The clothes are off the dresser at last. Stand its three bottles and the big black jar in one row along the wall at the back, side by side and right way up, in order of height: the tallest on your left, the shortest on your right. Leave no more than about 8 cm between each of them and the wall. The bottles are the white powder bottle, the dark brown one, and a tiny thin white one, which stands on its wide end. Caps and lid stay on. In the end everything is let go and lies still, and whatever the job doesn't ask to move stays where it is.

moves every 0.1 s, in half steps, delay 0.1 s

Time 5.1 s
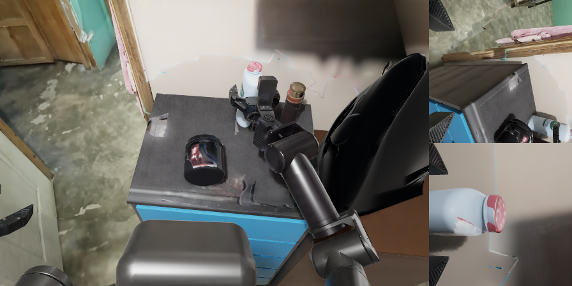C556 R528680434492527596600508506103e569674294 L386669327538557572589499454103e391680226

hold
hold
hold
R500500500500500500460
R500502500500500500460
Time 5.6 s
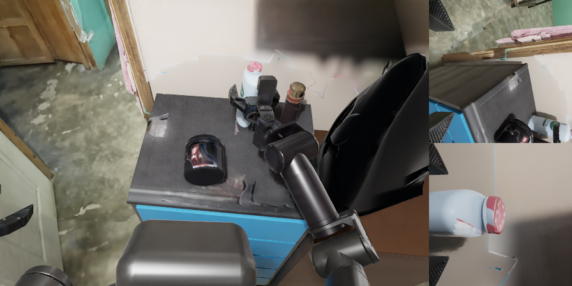C556 R528680434492527596600508506099e568674294 L386669327538557572589499454103e391680226

R500502500500500500460
R500502500500500500460
R500500500500500500460
R500500500500500500460
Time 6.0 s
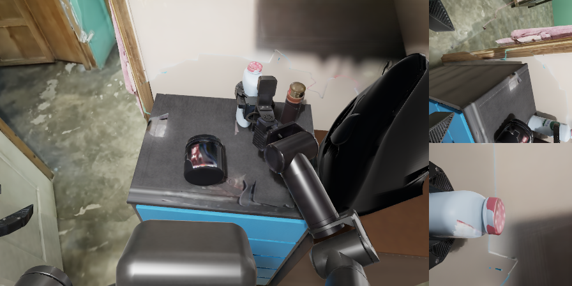C556 R528680434492527596599508506056e568674294 L386669327538557572589499454103e391680226

R500502500500500500460
R500500500500500500460
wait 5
R478482512502492500490e503484516
R440446531508482501490e507454541
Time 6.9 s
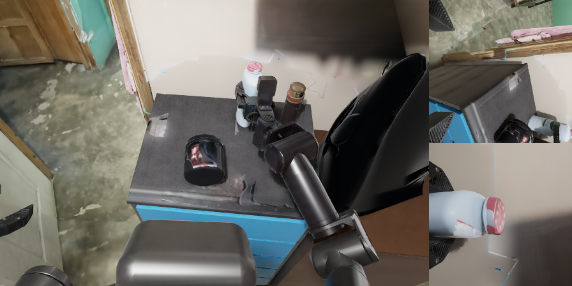C556 R527680434491527596599508507056e568673295 L386669327538557572589499454103e391680226

R437430536510480500490e508444545
R474440525510490498490e505464528
R502470512
R507490503
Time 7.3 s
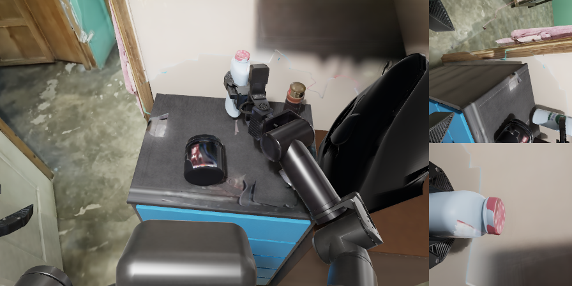C556 R517673438481523595598508518056e569666301 L386669327538557572589499454103e391680226

R505488503
R505486503
R502486502
R502488502
R502490502
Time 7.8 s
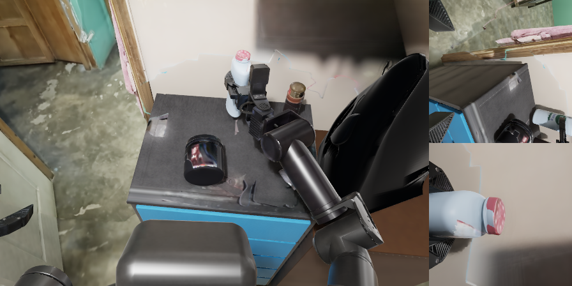C556 R518672438481523595598508518056e569666301 L386669327538557572589499454103e391680226

R502494502
R502496502
hold
hold
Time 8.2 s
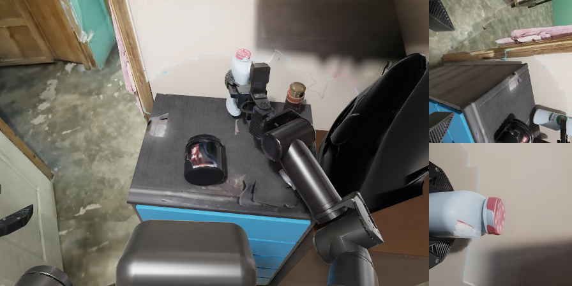C556 R518671439481522596598508518056e569666301 L386669327538557572589499454103e391680226

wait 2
R478506502498496500490e493494507
R426516509496486503490e478480524
R371526515494472503490e457462542
R349526517494466499490e444446553
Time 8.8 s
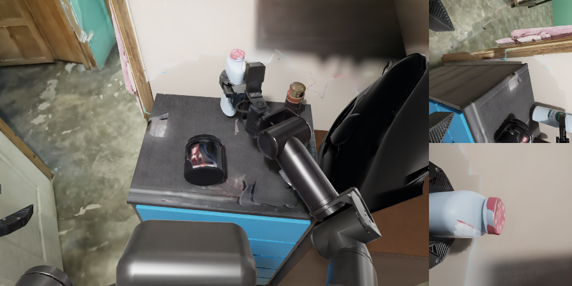C556 R509674440474524594597510524056e567663304 L386669327538557572589499454103e391680226

R374514520497472496490e444438551
R412500522501480494490e452442541
R454496516503488491490e468460526
R483496507501496494490e486482511
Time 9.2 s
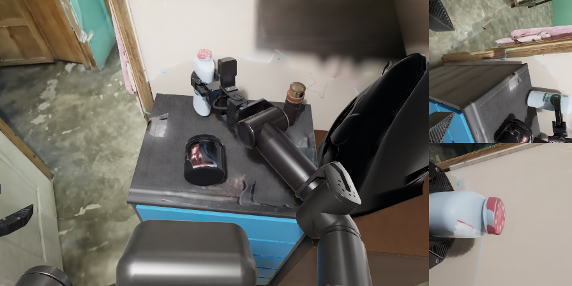C556 R487676443458526587591509541056e557653312 L386669327538557572589499454103e391680226

R496500501
R498504498
R496504499
R496504499
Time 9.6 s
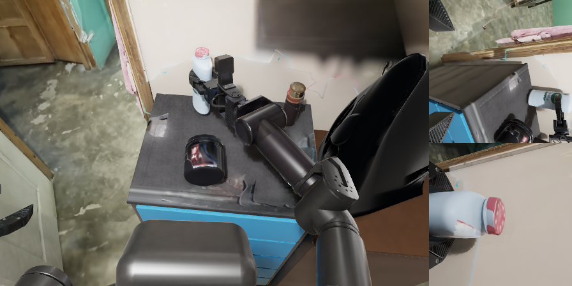C556 R486676444458526587591507542056e556651313 L386669327538557572589499454103e391680226

R496504499
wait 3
R500510500e498504498
R500528500e491510497
R498534498498498500490e489512496
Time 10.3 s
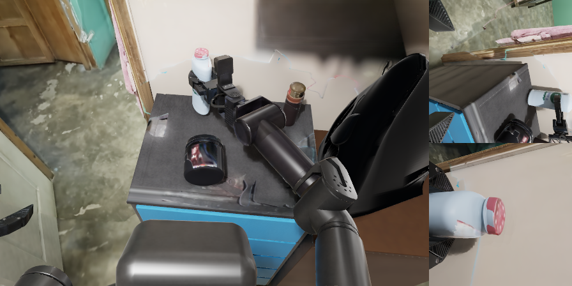C556 R485677444458526587591508542056e555652313 L386669327538557572589499454103e391680226

R497526496e493508497
R500508500
R500504500
R500504498
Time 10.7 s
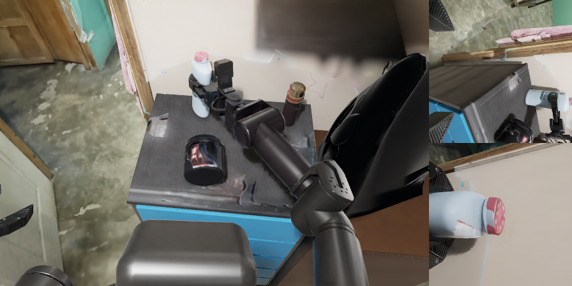C556 R485680444457527586590508542056e554653313 L386669327538557572589499454103e391680226

R500504498
R500504498
R502504500
R500504500
R500504500
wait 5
R500502498500500500540
R500502498500500500540
R502502500500500500539
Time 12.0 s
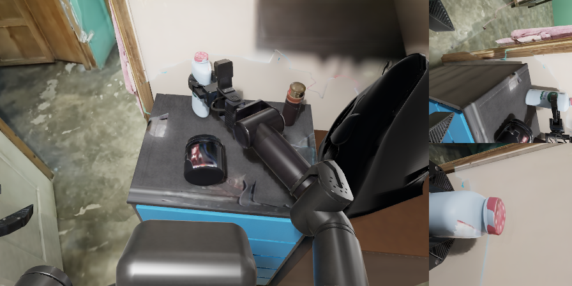C556 R485680444457527586590508543067e554653313 L386669327538557572589499454103e391680226

R502498502500500500522
R502498502500500500508
hold
hold
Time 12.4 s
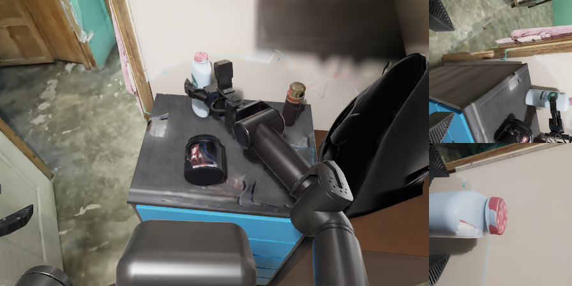C556 R485681444457527586590508543098e554653313 L386669327538557572589499454103e391680226

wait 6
R502502498e504504497
R506506491502504500500e513512494
R515512479502510498500e524522486
R518520466499514496500e533530478
